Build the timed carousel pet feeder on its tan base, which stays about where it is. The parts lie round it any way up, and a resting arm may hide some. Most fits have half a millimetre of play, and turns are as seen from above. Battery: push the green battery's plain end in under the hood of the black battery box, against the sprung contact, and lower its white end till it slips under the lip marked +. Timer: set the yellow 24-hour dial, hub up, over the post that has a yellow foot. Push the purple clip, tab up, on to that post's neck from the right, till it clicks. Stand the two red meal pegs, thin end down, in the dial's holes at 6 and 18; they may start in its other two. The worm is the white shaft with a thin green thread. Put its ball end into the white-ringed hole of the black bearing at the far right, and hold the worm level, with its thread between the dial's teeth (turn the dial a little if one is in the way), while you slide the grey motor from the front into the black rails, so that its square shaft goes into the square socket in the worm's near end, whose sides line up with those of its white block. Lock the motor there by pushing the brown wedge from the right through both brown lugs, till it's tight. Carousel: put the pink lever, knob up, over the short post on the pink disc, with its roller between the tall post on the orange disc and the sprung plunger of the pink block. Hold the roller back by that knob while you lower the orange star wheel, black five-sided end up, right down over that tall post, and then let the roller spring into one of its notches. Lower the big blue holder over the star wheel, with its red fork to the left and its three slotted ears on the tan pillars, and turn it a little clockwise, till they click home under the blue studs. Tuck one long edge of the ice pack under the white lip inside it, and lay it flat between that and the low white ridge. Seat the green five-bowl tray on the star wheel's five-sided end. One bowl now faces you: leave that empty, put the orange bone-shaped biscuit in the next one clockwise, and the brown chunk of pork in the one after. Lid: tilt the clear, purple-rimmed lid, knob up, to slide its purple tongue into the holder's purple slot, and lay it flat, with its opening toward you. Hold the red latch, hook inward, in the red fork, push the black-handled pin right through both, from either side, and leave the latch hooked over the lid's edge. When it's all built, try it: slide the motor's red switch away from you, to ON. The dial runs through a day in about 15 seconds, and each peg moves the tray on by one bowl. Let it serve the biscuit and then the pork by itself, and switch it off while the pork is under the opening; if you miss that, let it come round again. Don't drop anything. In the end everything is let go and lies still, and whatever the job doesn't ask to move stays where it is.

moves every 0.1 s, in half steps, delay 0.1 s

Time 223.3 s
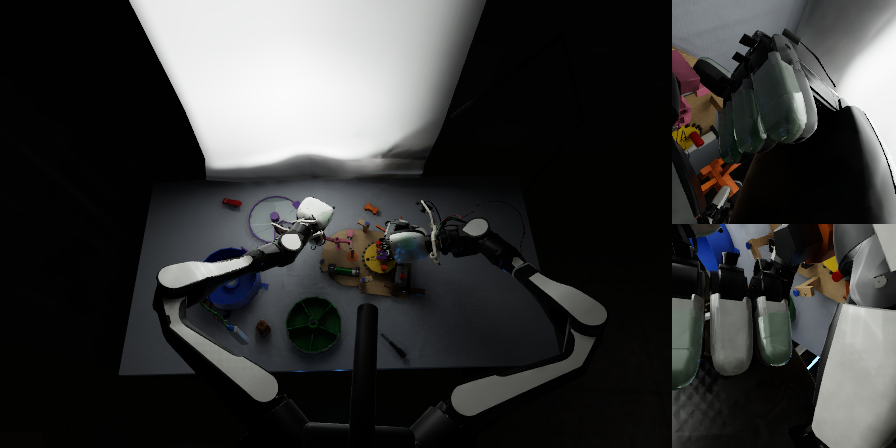C565 R540762368494596526594497533027 L488783376530595491531500595012

hold
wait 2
L502504499
L503506497
L503508497
L502510499
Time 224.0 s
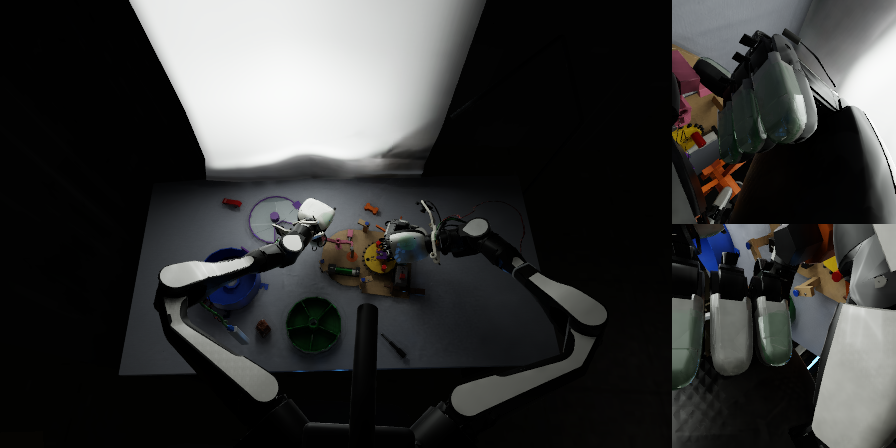C565 R540762368494596526594497533027 L489784375530595491530500595012

L502512501
L502516501
L500516500
L500516500
L500514500
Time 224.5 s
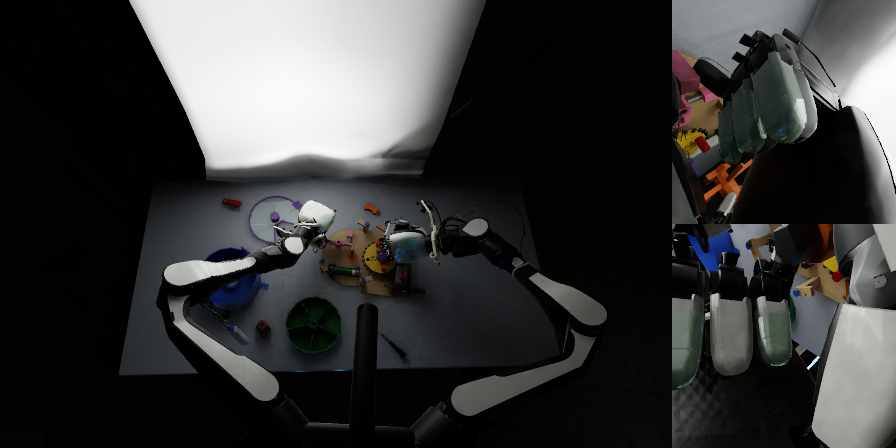C565 R540762368494596526594497533027 L489787375530595491530500595012

L500516500
L500516500
L500516500
L500510500
L500504500
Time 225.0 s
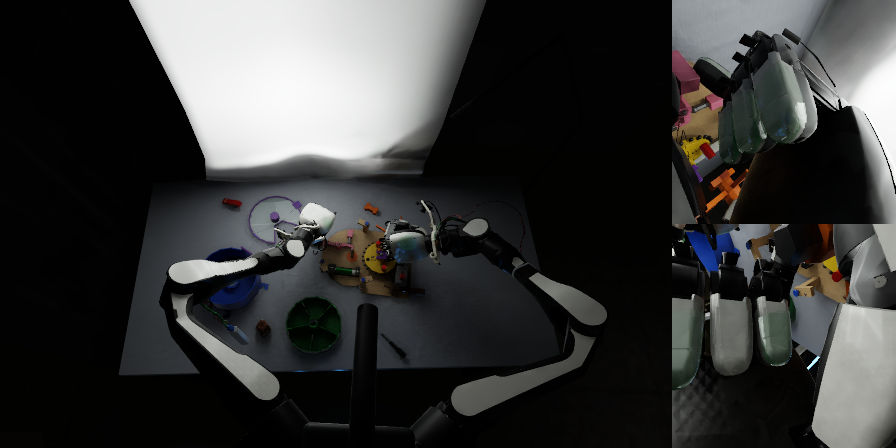C565 R540762368494596526594497533027 L489790375530595491530500595012

hold
hold
L499502496499490502492
L496502491499480502492
L497502487500472500492
L497502487500470500492
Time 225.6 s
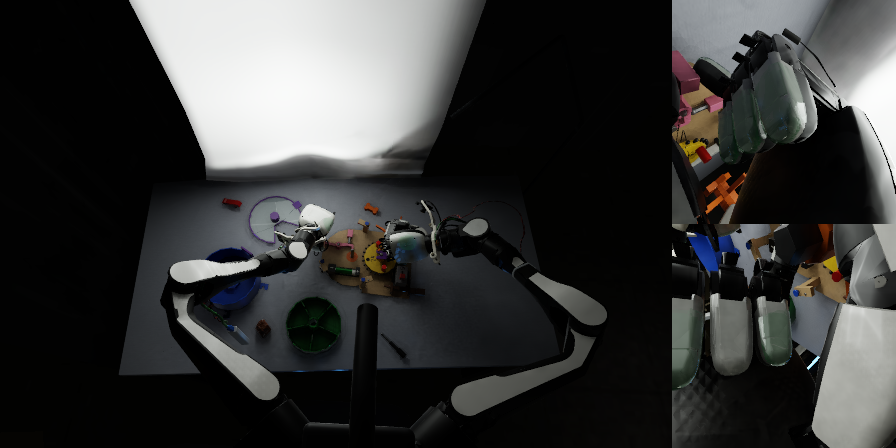C565 R540762368494596526594497533027 L489790374531595494520500598012

L498502485499470502492
L498502485499470502492
L500502485500470500492
L500502485500470500492
L499502487499472502492
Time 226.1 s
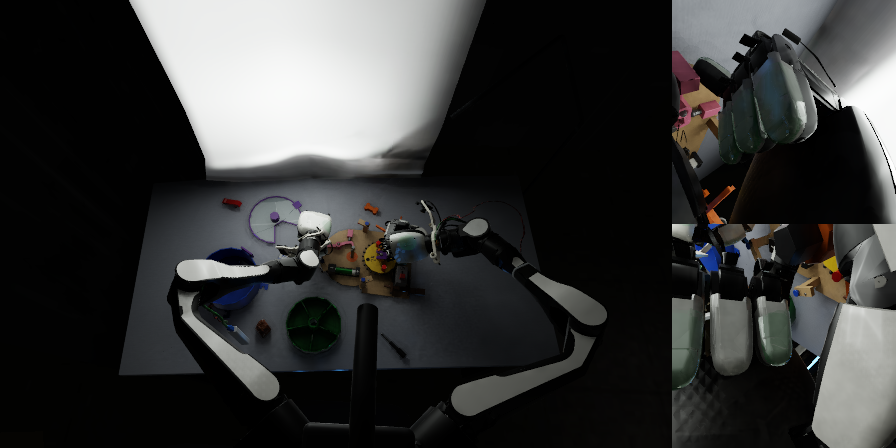C565 R540762368494596526594497533027 L488790371531595501498500600012

L499502487499474502492
R476498496500486500490 L500502492500484500492
R453498492500472500490 L499502496500494500492
R433498489499462502490
R424498488499460504490
